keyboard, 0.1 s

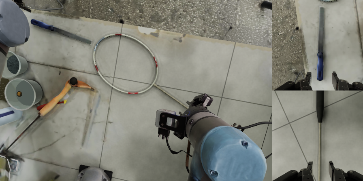R 110 532 -123, -1 100 0, -57 0 -82, 35. L -405 535 167, -1 100 1, -32 0 -95, 44. Camera 642, -9 99 -12, 100 9 0

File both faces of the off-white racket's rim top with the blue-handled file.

R> f1 s1 L> x1
